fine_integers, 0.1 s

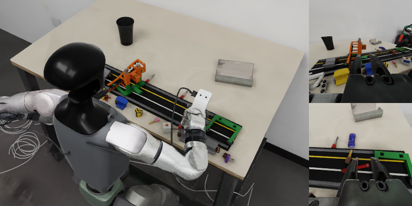R 371 -178 53, 80 7 -60, 8 -100 -1, 29. L 221 156 112, 96 -28 1, -28 -96 1, 21. Camera -354 -464 923, 56 39 -73, 57 -82 0
37126,-17850,5261,-27668,-1089,-13782,2850,22131,15599,11208,20505,-2802,20774,2070

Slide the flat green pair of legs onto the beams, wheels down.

37181,-19963,4844,-28078,-183,-13829,2887,22153,15598,11213,20497,-2785,20778,2089
